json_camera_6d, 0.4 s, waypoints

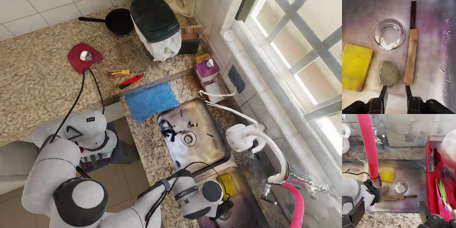R 185 451 472, 45 6 89, 39 88 -25, 88. L 199 428 897, 16 46 87, -84 53 -12, 31. Camera 978, 0 -30 -95
{"right": {"position": [0.185, 0.451, 0.472], "rotation": [0.804, -0.464, -0.372, 0.393, 0.884, -0.254], "gripper": 0.088}, "left": {"position": [0.199, 0.428, 0.897], "rotation": [0.518, 0.715, -0.471, -0.840, 0.528, -0.123], "gripper": 0.031}}

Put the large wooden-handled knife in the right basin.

{"right": {"position": [0.185, 0.451, 0.472], "rotation": [0.804, -0.464, -0.372, 0.393, 0.884, -0.254], "gripper": 0.088}, "left": {"position": [0.136, 0.262, 0.821], "rotation": [0.753, 0.492, -0.437, -0.625, 0.744, -0.238], "gripper": 0.032}}
